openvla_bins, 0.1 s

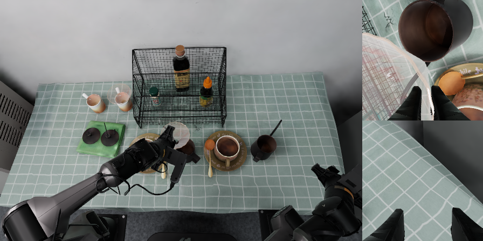R 457 157 645, 56 -20 80, 70 63 -34, 36. L -38 85 752, 25 0 97, -38 92 10, 6. Camera 873, -5 -43 -90

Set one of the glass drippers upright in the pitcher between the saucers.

128 128 128 128 128 128 91 132 132 132 128 129 131 0
